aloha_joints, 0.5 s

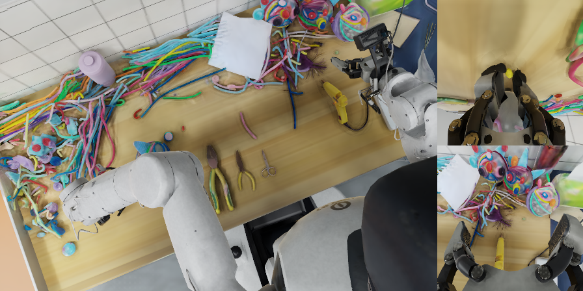R joints -89 -74 91 -128 -75 1 63, 459 -244 227, 82 12 -56, 15 -99 2, 120. L joints 3 -86 136 -78 157 18 -65, 334 433 16, 14 -30 -94, 90 43 0, 9. Camera 229 192 1218, 10 -3 -99, -31 -95 0
[0.054, -1.509, 2.369, -1.362, 2.732, 0.319, -1.136, 0.07, -1.556, -1.294, 1.585, -2.226, -1.305, 0.017, 1.103, 1.00]

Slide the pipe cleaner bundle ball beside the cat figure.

[0.069, -1.507, 2.381, -1.347, 2.720, 0.324, -1.151, 0.21, -1.556, -1.294, 1.585, -2.226, -1.305, 0.017, 1.103, 1.00]
